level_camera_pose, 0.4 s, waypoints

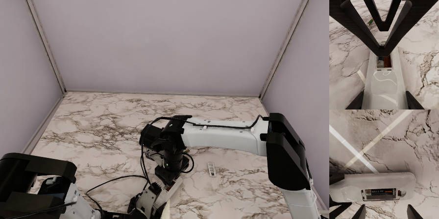R 48 606 336, 3 100 1, 65 -3 76, 52. L 4 649 281, 58 38 72, 78 0 -63, 51. Camera 663, 3 65 76, 100 -4 0
R512651334503600501565497576052 L501662320558538572578500437051

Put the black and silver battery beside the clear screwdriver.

R509653333499600500563501578053 L500664319558541571576503435028
